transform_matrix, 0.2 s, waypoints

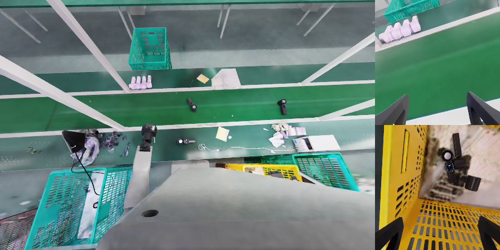R 38 -563 154, 2 -21 -98, -99 -17 1, 79. L 441 339 195, 93 3 -38, -8 -96 -27, 61. Base. Camera 162 58 991, 33 -1 -94, 0 -100 1
right matrix: 0.170 -0.985 0.024 0.038 -0.962 -0.171 -0.212 -0.563 0.213 0.013 -0.977 0.154; gripper: 0.079
left matrix: 0.369 -0.081 0.926 0.441 -0.278 -0.960 0.027 0.339 0.887 -0.268 -0.377 0.195; gripper: 0.061
base: 0.000 0.000 0.000

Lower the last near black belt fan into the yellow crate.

right matrix: 0.170 -0.985 0.026 0.038 -0.960 -0.171 -0.222 -0.563 0.223 0.013 -0.975 0.154; gripper: 0.080
left matrix: 0.366 -0.081 0.927 0.441 -0.281 -0.959 0.028 0.339 0.887 -0.271 -0.374 0.195; gripper: 0.062
base: 0.014 0.013 0.059
